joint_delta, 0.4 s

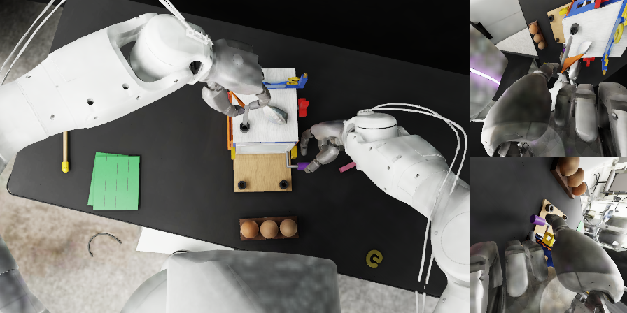R joints 103 -16 -64 64 -45 13 13, 419 -99 58, -59 16 -79, -80 -21 56, 43, tips -50 -70 199, -47 -123 200, -24 -78 96, -5 -82 91, 16 -87 80. L joints 104 -45 -15 90 -95 15 29, 442 72 306, -20 -18 -96, 67 -75 1, 8, tips -40 86 192, -41 101 192, -25 77 99, -5 79 94, 14 83 85. Camera 245 48 1012, 15 4 -99, 24 -97 0

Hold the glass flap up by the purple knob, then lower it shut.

R494500500503499492496499r500500500 L500500500500500500500492t500500500
